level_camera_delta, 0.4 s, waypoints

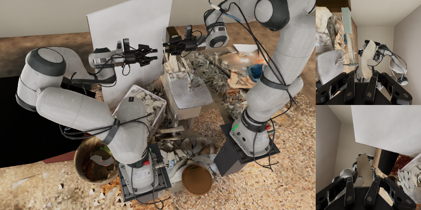R 43 708 912, -99 10 -12, 7 97 24, 56. L -7 715 868, 98 1 18, 1 -100 -1, 47. Camera 990, 1 81 59, 100 -1 0

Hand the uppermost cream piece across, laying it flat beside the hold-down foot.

R638496490501504447459 L446587493495498553511
